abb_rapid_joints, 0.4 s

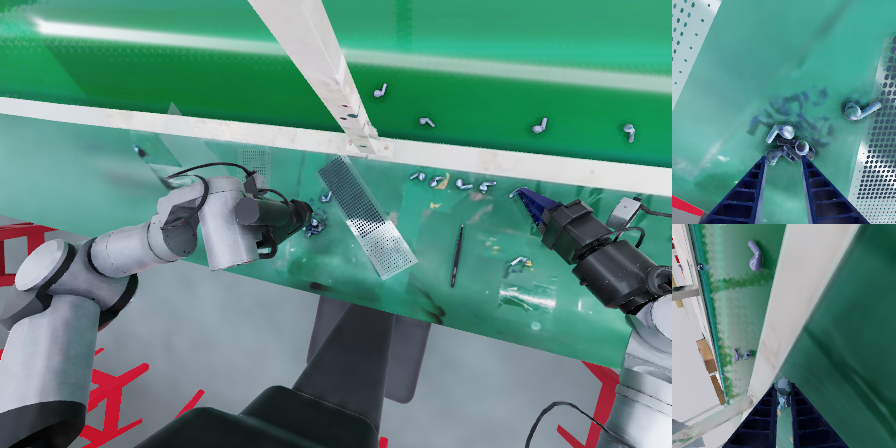R joints -16 -38 0 -64 -100 54 -77, 454 -281 32, 63 55 -55, -48 -28 -83, 13. L joints -43 48 -50 -111 57 91 -19, 294 153 47, 0 0 -100, 71 -70 0, 31. Camera 365 -74 686, -8 23 -97, 21 -95 -24
T_ROB_R: MoveAbsJ [-16.4,-37.7,-0.1,-63.8,-99.8,54.1,-77.4], vmax, fine, tool0;
T_ROB_R: g_MoveTo 12.9;
T_ROB_L: MoveAbsJ [-43.0,48.2,-49.9,-111.1,57.5,90.8,-18.6], vmax, fine, tool0;
T_ROB_L: g_MoveTo 31.3;

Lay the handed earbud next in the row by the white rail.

T_ROB_R: MoveAbsJ [-18.0,-36.2,-0.5,-59.0,-100.6,54.5,-81.0], vmax, fine, tool0;
T_ROB_R: g_MoveTo 0.0;
T_ROB_L: MoveAbsJ [-44.7,49.3,-52.2,-111.1,58.6,89.1,-19.8], vmax, fine, tool0;
T_ROB_L: g_MoveTo 32.5;
